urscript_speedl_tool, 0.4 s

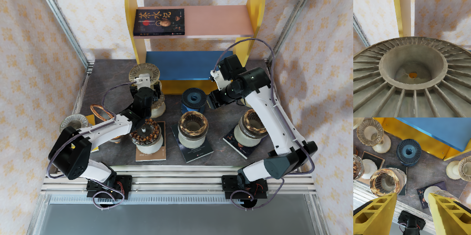R 163 667 448, -16 92 35, 90 0 43, 56. L -149 718 573, -7 22 97, 100 -3 7, 73. Camera 949, -1 87 48, 100 1 0

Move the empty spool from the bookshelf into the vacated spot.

speedl(in_tool([0.000, 0.000, 0.000, 0.00, 0.00, 0.00]), a=5) # right
rq_move(101) # right
speedl(in_tool([-0.020, -0.113, 0.031, 0.45, -0.01, -0.13]), a=5) # left
rq_move(169) # left
